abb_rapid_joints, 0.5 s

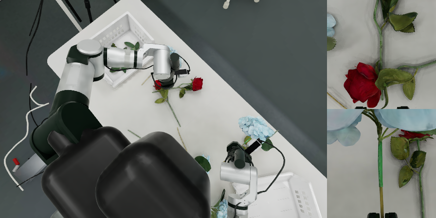R joints -25 -46 24 -112 -20 71 -45, 390 -253 170, 50 -3 -87, -4 -100 1, 3. L joints -55 57 -49 -90 62 71 80, 384 234 157, 9 -7 -99, -55 -83 1, 24. Camera 153 20 1056, 13 13 -98, 72 -69 0
T_ROB_R: MoveAbsJ [-24.5,-45.9,23.5,-112.2,-19.9,71.3,-44.6], vmax, fine, tool0;
T_ROB_R: g_MoveTo 2.8;
T_ROB_L: MoveAbsJ [-54.9,57.0,-49.5,-90.3,62.2,71.0,80.3], vmax, fine, tool0;
T_ROB_L: g_MoveTo 24.2;

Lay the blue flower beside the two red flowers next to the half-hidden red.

T_ROB_R: MoveAbsJ [-23.8,-43.3,25.6,-106.3,-17.0,65.3,-44.9], vmax, fine, tool0;
T_ROB_R: g_MoveTo 0.0;
T_ROB_L: g_MoveTo 23.8;
